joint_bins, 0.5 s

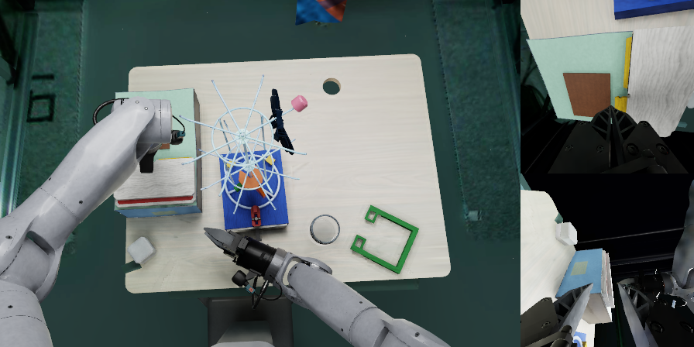R joints -88 -72 32 -51 -80 -16 -52, 267 71 128, 49 87 0, 12 -7 99, 39. L joints 44 -60 -23 -71 40 40 -74, 465 207 167, 15 21 -97, -99 1 -15, 0. Camera 149 -38 1163, 23 -1 -97, -5 -100 0

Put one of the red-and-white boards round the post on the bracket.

137 119 125 140 120 133 125 97 124 123 130 137 129 125 127 0
